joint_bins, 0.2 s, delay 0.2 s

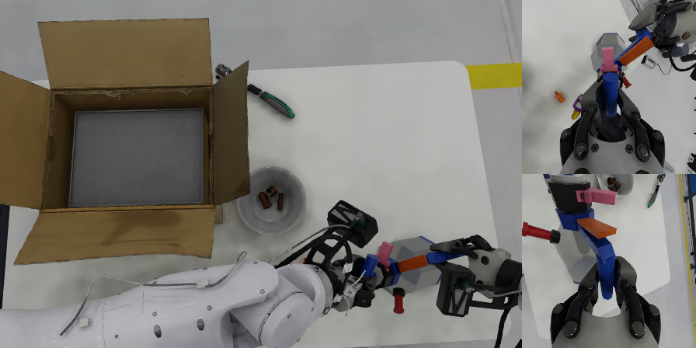R joints -76 -5 64 -110 -73 -22 -10, 352 -284 156, 42 62 -66, 89 -17 41, 17. L joints 5 -70 0 -102 -7 31 -32, 317 -155 186, 11 -69 -71, -58 -63 52, 19. Camera 302 16 970, 24 -2 -97, -6 -100 0

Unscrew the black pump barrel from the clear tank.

128 128 128 128 128 128 128 0 105 123 151 128 98 123 148 0
